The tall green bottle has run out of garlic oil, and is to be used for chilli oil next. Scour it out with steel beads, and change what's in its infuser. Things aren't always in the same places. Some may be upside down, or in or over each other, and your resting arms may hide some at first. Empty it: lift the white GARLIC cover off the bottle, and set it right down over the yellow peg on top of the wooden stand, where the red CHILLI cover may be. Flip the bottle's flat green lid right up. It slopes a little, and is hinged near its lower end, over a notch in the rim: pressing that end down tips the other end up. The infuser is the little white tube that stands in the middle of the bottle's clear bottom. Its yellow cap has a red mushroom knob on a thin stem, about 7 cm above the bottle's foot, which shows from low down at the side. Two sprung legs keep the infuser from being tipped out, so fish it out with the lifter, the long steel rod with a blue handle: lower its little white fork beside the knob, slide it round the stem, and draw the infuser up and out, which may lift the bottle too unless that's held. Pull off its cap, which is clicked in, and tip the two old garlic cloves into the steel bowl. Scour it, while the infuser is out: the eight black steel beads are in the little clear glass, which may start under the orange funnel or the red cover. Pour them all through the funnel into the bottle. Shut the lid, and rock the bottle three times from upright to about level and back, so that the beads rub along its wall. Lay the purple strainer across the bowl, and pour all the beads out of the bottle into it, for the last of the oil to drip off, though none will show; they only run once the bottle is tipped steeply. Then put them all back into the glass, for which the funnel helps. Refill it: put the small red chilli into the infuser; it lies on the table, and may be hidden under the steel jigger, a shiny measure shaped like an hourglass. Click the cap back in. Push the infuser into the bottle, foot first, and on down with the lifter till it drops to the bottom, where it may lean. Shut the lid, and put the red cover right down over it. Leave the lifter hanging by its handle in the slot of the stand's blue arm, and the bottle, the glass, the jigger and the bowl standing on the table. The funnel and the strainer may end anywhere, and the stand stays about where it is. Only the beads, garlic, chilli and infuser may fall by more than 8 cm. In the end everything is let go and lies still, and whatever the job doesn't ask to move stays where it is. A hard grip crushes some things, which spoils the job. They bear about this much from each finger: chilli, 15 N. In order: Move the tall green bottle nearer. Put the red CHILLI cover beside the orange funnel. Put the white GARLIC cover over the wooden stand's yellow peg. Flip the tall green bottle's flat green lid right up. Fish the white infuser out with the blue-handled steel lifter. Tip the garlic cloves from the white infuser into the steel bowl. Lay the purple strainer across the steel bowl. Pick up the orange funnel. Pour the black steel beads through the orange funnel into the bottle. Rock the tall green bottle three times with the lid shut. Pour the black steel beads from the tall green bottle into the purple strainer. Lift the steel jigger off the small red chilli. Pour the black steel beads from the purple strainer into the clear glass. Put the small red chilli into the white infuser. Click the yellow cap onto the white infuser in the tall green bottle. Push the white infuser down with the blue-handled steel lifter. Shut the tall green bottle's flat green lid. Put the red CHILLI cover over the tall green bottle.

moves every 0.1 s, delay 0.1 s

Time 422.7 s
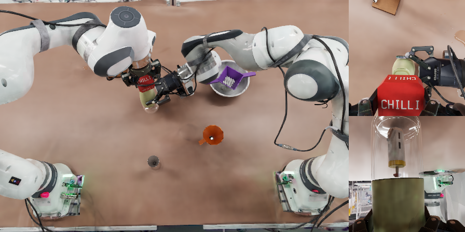C570 R459734355411523460541500409068e588635334 L467701356499600505590499543062e380596280

L496499497
L496499498
L496499498
L496499498
L497499499
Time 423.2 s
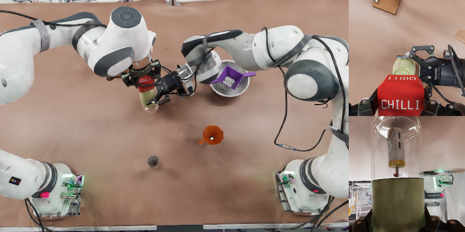C570 R459734355411523460541500409068e588635334 L466701355498600504590500543062e380596279

L498499499
L498499499
L498498499
L498499499
L498499499
hold
